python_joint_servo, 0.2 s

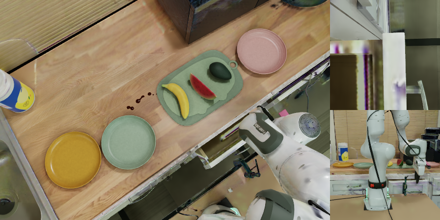R joints -44 -6 -18 -163 18 159 59, 179 -320 -65, 13 2 -99, -99 2 -13, 35. Camera 244 83 991, 21 -15 -97, -57 -82 0
arm.servo_j([-0.771, -0.102, -0.315, -2.846, 0.306, 2.776, 1.024])
arm.gripper.move(0.035)

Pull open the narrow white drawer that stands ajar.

arm.servo_j([-0.812, -0.148, -0.354, -2.902, 0.279, 2.802, 0.955])
arm.gripper.move(0.034)
